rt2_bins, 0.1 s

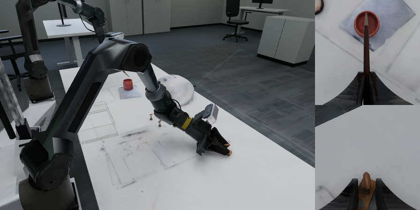R 478 -335 20, 58 -68 -46, -76 -65 0, 19. L 340 323 143, 17 -26 -95, -82 -57 0, 6. Camera 58 -661 458, 42 76 -50, 88 -48 0

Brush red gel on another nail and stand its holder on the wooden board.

0 124 133 133 128 128 128 207 128 128 128 128 128 128 255
